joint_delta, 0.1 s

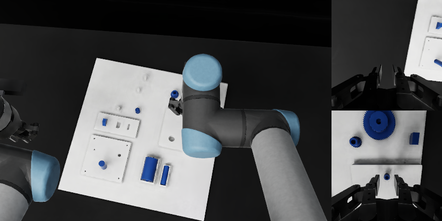R joints -177 -64 104 -130 -90 10, 580 -90 59, 0 0 -100, -13 -99 0, 27. L joints -189 -89 118 -119 -90 -9, 470 311 165, 0 0 -100, 0 -100 0, 21. Camera 248 -43 1069, 32 2 -95, 8 -100 0

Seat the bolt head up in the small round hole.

R499504502493500500499
